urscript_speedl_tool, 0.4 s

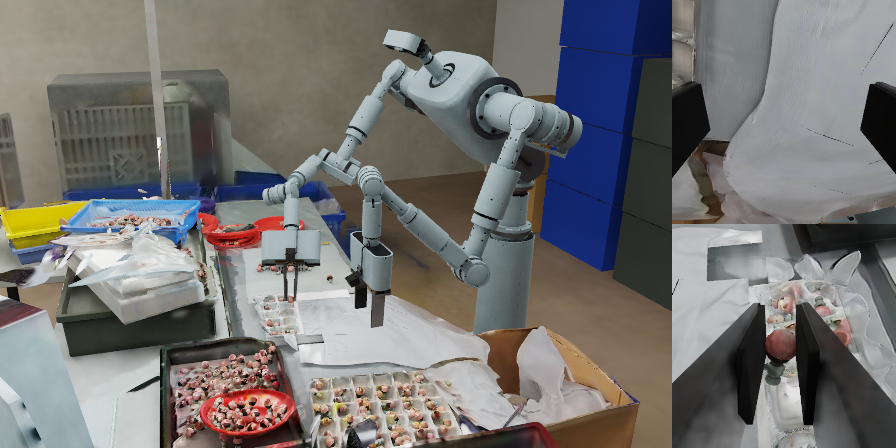R -119 762 1551, 1 70 -71, -100 -1 -3, 16. L 76 723 1381, -1 100 1, -35 -1 94, 88. Camera 857, 0 34 94, 100 0 0

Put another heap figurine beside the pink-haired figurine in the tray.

speedl(in_tool([-0.007, 0.011, 0.020, 0.00, 0.00, 0.00]), a=5) # right
rq_move(216) # right
speedl(in_tool([0.000, 0.000, 0.000, 0.00, 0.00, 0.00]), a=5) # left
rq_move(1) # left
